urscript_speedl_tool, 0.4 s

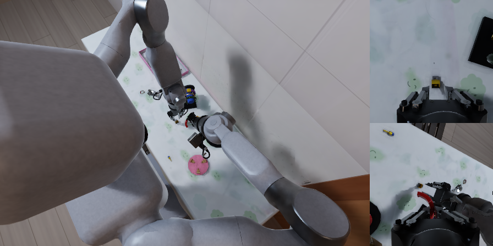R 16 870 373, -32 82 48, -67 -55 49, 9. L -47 1059 455, 0 100 0, 88 0 48, 29. Camera 1105, 0 93 38, 100 0 0

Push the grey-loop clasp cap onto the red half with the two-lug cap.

speedl(in_tool([0.000, 0.000, 0.000, 0.00, 0.00, 0.00]), a=5) # right
rq_move(255) # right
speedl(in_tool([0.000, -0.003, 0.036, 0.00, -0.02, 0.00]), a=5) # left
rq_move(150) # left
